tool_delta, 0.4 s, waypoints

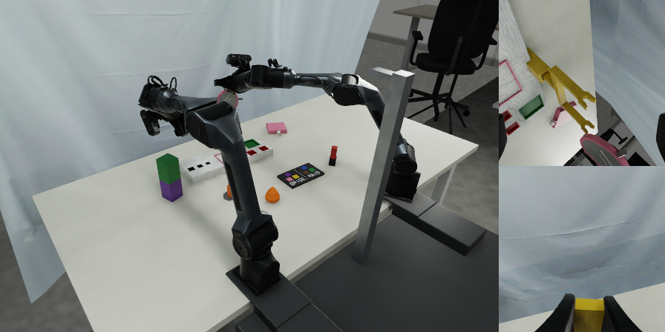R -73 450 1212, -48 42 77, 88 21 43, 16. L -215 493 1053, 18 60 78, -39 -68 62, 95. Camera 722, 0 54 84, 100 0 0

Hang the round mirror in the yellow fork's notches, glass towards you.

R500474501504511485484 L506497503501500498501
